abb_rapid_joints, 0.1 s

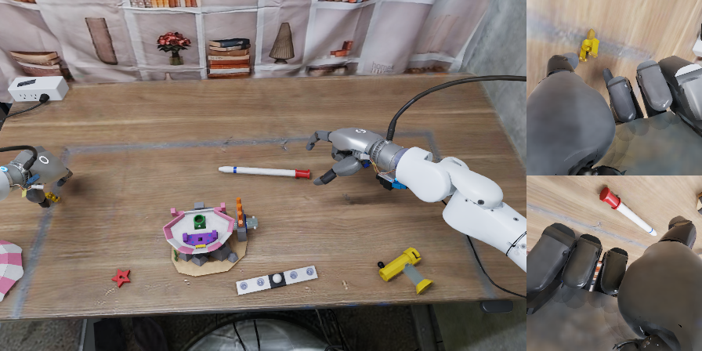R joints -39 -69 -34 -109 -5 -1 15, 558 -174 140, 5 45 -89, -100 -2 -6, 80, tips -58 -119 234, -59 -215 234, -14 -138 140, 5 -143 133, 21 -150 124. L joints 28 67 36 -75 64 -29 -7, 591 470 51, 12 46 -88, 96 -26 0, 39, tips -68 144 222, -68 193 222, -32 150 130, -10 154 129, 2 168 110. Camera 34 -9 875, 57 -4 -82, -7 -100 0
T_ROB_R: MoveAbsJ [-39.2,-68.9,-34.4,-109.0,-5.3,-0.9,14.9], vmax, fine, tool0;
T_ROB_R: g_MoveTo 79.7;
T_ROB_R: Set_thumb [-58.1,-119.3,234.0];
T_ROB_R: Set_index [-58.8,-215.3,234.2];
T_ROB_R: Set_middle [-14.1,-137.9,139.7];
T_ROB_R: Set_ring [5.0,-143.2,133.0];
T_ROB_R: Set_little [20.5,-149.8,123.6];
T_ROB_L: MoveAbsJ [27.6,67.1,36.3,-75.1,64.5,-29.2,-7.5], vmax, fine, tool0;
T_ROB_L: g_MoveTo 39.4;
T_ROB_L: Set_thumb [-68.3,143.8,221.8];
T_ROB_L: Set_index [-67.6,192.6,221.6];
T_ROB_L: Set_middle [-32.2,149.6,130.1];
T_ROB_L: Set_ring [-9.6,153.8,128.5];
T_ROB_L: Set_little [2.5,167.8,110.4];

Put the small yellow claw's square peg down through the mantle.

T_ROB_R: MoveAbsJ [-42.0,-67.7,-30.8,-108.9,-4.6,-3.2,15.6], vmax, fine, tool0;
T_ROB_R: g_MoveTo 81.9;
T_ROB_R: Set_thumb [-58.0,-119.7,234.1];
T_ROB_R: Set_index [-58.6,-214.9,234.2];
T_ROB_R: Set_ring [5.0,-143.1,133.0];
T_ROB_L: g_MoveTo 40.5;
T_ROB_L: Set_thumb [-68.2,143.9,221.8];
T_ROB_L: Set_index [-67.2,191.8,221.5];
T_ROB_L: Set_middle [-32.2,149.7,130.0];
